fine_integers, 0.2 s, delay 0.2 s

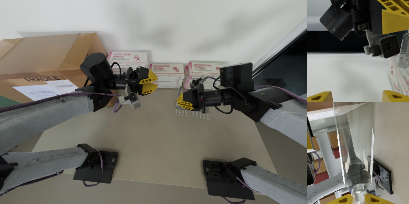R 238 -71 219, 4 92 -38, -15 -37 -92, 7. L 275 34 287, 3 -100 -1, -2 0 -100, 39. Camera 51 9 555, 47 7 -88, 8 -100 -4
23832,-7130,21870,-19533,1747,615,709,27524,3386,28688,-601,22220,-22103,3917

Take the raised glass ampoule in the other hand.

23503,-3917,28502,-15823,683,-306,100,27682,1277,28563,-605,22213,-22097,3982
